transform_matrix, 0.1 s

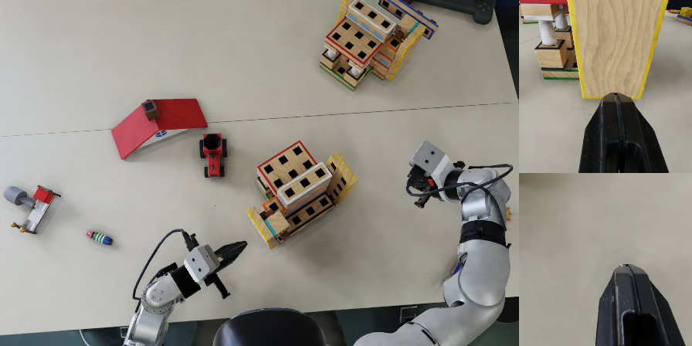R 327 -306 43, 35 41 -84, 75 -66 -1, 0. L 225 34 53, 49 -86 -16, -87 -50 1, 0. Camera 69 12 950, 31 -2 -95, -8 -100 0
right matrix: 0.560 0.751 0.349 0.327 0.628 -0.660 0.412 -0.306 0.540 -0.011 -0.841 0.043; gripper: 0.000
left matrix: 0.082 -0.869 0.489 0.225 -0.132 -0.496 -0.858 0.034 0.988 0.005 -0.155 0.053; gripper: 0.000

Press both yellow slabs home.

right matrix: 0.633 0.704 0.321 0.333 0.492 -0.687 0.535 -0.279 0.597 -0.181 -0.781 0.041
left matrix: 0.081 -0.869 0.488 0.226 -0.132 -0.495 -0.859 0.034 0.988 0.005 -0.154 0.053
